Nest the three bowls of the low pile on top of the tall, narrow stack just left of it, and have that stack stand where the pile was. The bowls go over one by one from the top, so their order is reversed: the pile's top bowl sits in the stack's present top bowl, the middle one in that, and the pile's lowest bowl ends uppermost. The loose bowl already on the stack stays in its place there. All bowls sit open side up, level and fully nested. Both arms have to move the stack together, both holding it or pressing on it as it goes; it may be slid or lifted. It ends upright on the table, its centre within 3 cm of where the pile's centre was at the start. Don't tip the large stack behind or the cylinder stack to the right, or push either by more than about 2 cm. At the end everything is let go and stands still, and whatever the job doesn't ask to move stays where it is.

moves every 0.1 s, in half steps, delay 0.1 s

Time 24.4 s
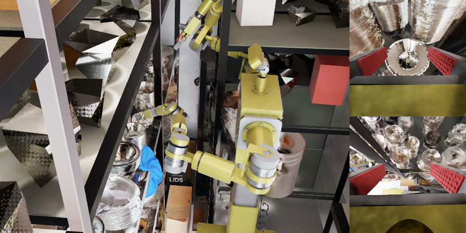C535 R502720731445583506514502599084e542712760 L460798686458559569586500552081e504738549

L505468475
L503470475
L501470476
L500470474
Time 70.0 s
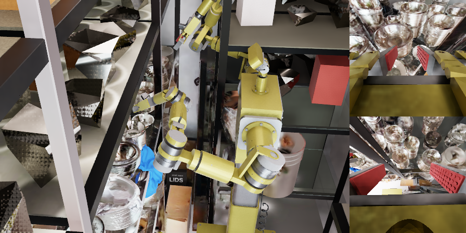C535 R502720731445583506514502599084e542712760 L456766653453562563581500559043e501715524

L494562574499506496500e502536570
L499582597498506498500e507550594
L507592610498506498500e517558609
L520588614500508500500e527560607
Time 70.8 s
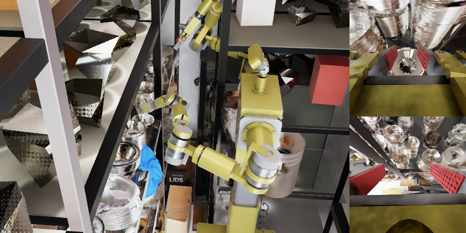C535 R502720731445583506514502599084e542712760 L459794690459562567586500552043e508733555

L503502504
hold
hold
hold
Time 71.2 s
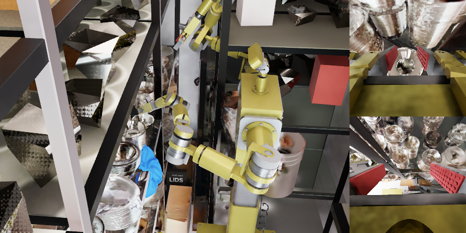C535 R502720731445583506514502599084e542712760 L459794691459562567586500552043e509736557

hold
L492534501e500522502
L480600503502502500500e503562508
L484614500e505568509
L494560497e505534507
L500512500
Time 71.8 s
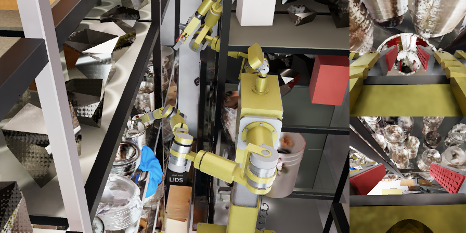C535 R502720731445583506514502599084e542712760 L456811691460562568586500551043e509744558

hold
hold
hold
hold
L500502500500500500540
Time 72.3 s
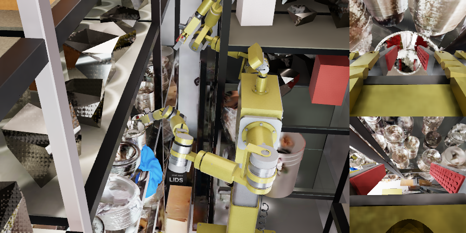C535 R502720731445583506514502599084e542712760 L456811691460562568586500551043e509744558

L500504500500500500540
L500502500500500500530
L500500500500500500511
L500500500500500500507
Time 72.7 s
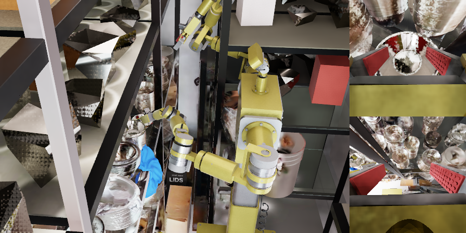C535 R502720731445583506514502599084e542712760 L456811691460562568586500551075e509744558

L500502500500500500507
L500498500500500500507
L500492500500500500507
L500490500500500500507
L500488500500500500506
L500484498
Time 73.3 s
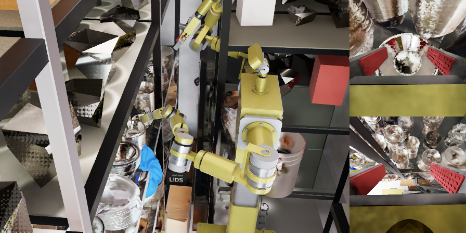C535 R502720731445583506514502599084e542712760 L456809691460562568586500551080e509743558

L501480496
L503478494
L503478494
L501488496
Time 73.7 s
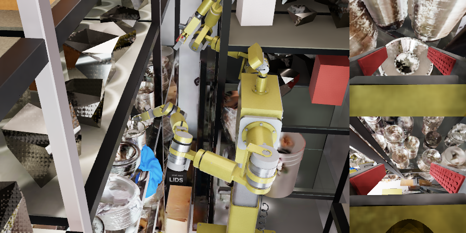C535 R502720731445583506514502599084e542712760 L457805690460562568586500551080e508741557

hold
hold
hold
L500500500500500500480
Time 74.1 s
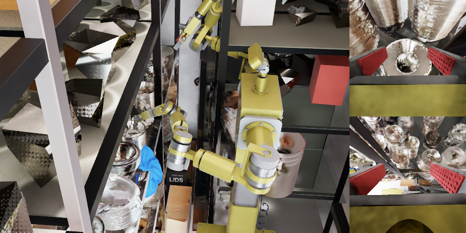C535 R502720731445583506514502599084e542712760 L457805690460562568586499551080e508740556

L500500500500500500480
L500500500500500500484
hold
L500500500500500500505
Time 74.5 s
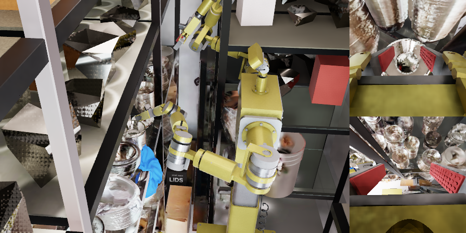C535 R502720731445583506514502599084e542712760 L457805690460562568586499551057e508740556

hold
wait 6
L500510502498504498500e503502506
L497530505495508497500e508512513
L495538509495510497500e510520517
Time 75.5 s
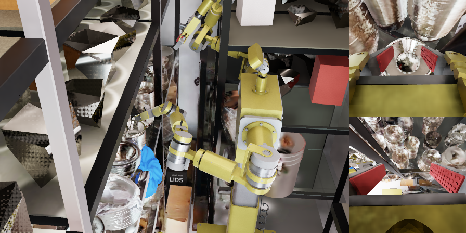C535 R502720731445583506514502599084e542712760 L456807690463563568588500548058e509741557

L499530508498508498500e510518513
L501512504e503508504
hold
hold
